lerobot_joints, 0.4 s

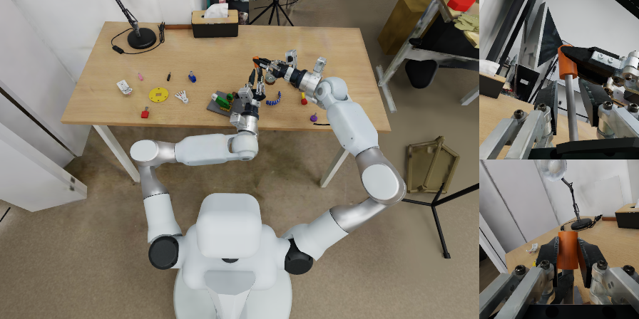R joints -92 -50 64 77 149 -15 -40, 637 -87 228, 52 86 -1, 80 -49 -34, 20. L joints 140 73 -127 -103 -93 -27 -73, 615 -91 198, 93 -16 33, -31 -83 46, 23. Camera -131 -18 877, 48 -1 -88, 0 -100 1
{"right_j1.pos": -92.3, "right_j2.pos": -50.3, "right_j3.pos": 64.0, "right_j4.pos": 77.1, "right_j5.pos": 148.8, "right_j6.pos": -14.5, "right_j7.pos": -40.4, "right_grip.pos": 20, "left_j1.pos": 139.9, "left_j2.pos": 72.8, "left_j3.pos": -126.7, "left_j4.pos": -102.9, "left_j5.pos": -92.6, "left_j6.pos": -27.0, "left_j7.pos": -73.1, "left_grip.pos": 23}

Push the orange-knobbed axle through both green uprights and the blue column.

{"right_j1.pos": -92.3, "right_j2.pos": -50.2, "right_j3.pos": 64.1, "right_j4.pos": 77.1, "right_j5.pos": 148.7, "right_j6.pos": -14.6, "right_j7.pos": -40.3, "right_grip.pos": 8, "left_j1.pos": 140.8, "left_j2.pos": 73.5, "left_j3.pos": -127.6, "left_j4.pos": -102.0, "left_j5.pos": -91.9, "left_j6.pos": -26.2, "left_j7.pos": -73.1, "left_grip.pos": 0}
